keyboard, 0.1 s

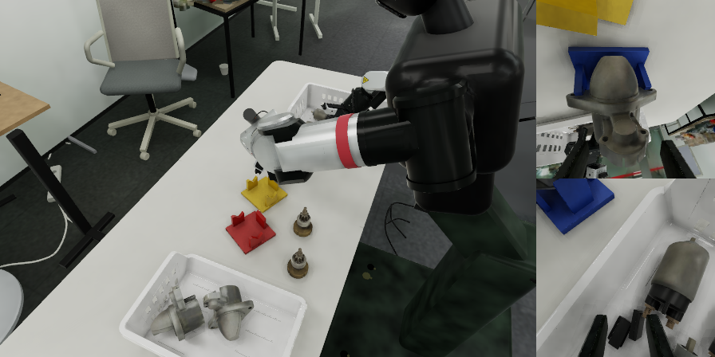R 257 858 1061, -57 82 -10, -18 0 98, 35. L 33 770 877, 19 76 62, -86 -18 48, 66. Camera 913, 0 73 68, 100 0 0

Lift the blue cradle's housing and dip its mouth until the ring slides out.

R> a1 r3 L> d1 r4 s3 j1
